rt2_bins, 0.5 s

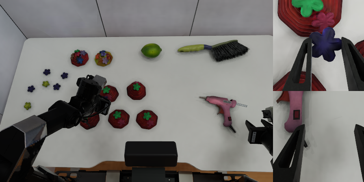R 206 -358 111, 73 4 -68, 5 -100 0, 49. L 309 174 63, 53 -23 -82, -40 -92 0, 30. Camera -13 -1 846, 42 6 -91, 2 -100 -5

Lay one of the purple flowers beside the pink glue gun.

0 128 127 127 129 129 127 123 126 70 128 128 129 107 231
